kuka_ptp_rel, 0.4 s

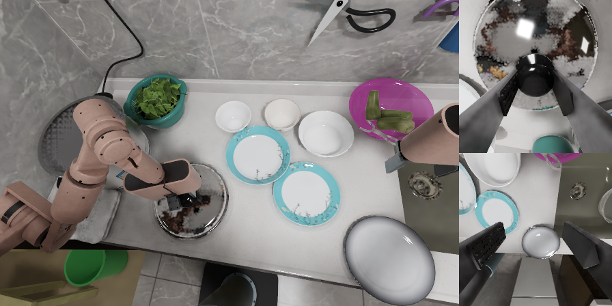R joints -43 60 80 -101 46 137 21, 439 -401 228, 4 2 -100, 2 -100 -2, 82. L joints 39 97 123 78 -26 -123 -60, 359 116 76, 1 -1 -100, -32 95 -1, 46. Camera 244 -120 684, 38 19 -91, 15 -98 -14

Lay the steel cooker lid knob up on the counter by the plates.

L: PTP_REL {A1 0.51, A2 -0.19, A3 0.47, A4 -0.95, A5 0.12, A6 1.18, A7 0.39}
L: GRIP(70.4)
